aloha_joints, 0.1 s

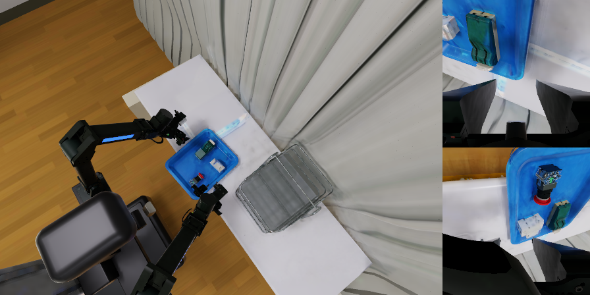R joints 26 106 56 4 -6 26, 402 -40 107, 53 37 -76, -14 92 36, 50. L joints 6 108 60 -5 17 -13, 446 249 107, 54 -23 -81, -15 92 -36, 50. Camera 376 -146 1142, 17 23 -96, 81 -58 1
[0.105, 1.887, 1.047, -0.083, 0.292, -0.235, 0.58, 0.450, 1.854, 0.970, 0.072, -0.096, 0.456, 0.59]

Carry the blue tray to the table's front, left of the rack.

done
